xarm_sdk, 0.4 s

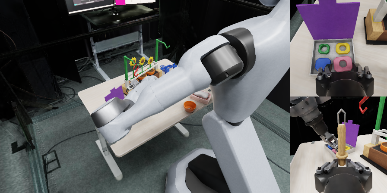R 411 122 67, 26 90 -34, 96 -28 -1, 22. L 427 263 20, 45 14 -88, 30 -95 0, 64. Camera -252 611 825, 62 -41 -67, -56 -83 -1
right.set_servo_cartesian([410.7, 122.0, 66.7, -178.9, -70.0, 72.8])
right.set_gripper_position(204)
left.set_servo_cartesian([426.9, 263.3, 19.5, 179.7, -28.1, 17.9])
left.set_gripper_position(602)

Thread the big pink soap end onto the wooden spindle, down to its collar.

right.set_servo_cartesian([410.6, 122.0, 66.7, -179.0, -70.0, 73.0])
right.set_gripper_position(0)
left.set_servo_cartesian([426.7, 262.4, 19.3, 180.0, -28.4, 17.7])
left.set_gripper_position(446)
